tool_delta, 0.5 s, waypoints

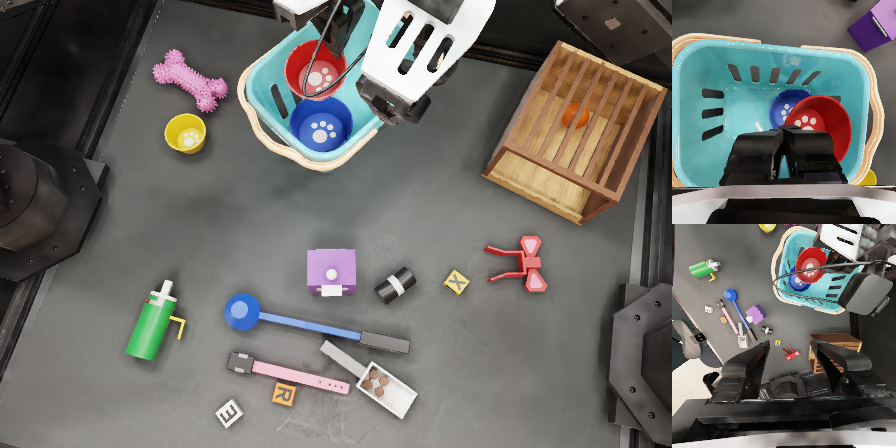R 56 371 238, -15 99 8, 50 1 87, 70. L -4 532 391, 7 96 -27, -67 -16 -72, 2. Camera 700, -1 96 29, 100 1 0

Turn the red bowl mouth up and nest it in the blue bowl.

R502496498499502498501 L483491599499503502498
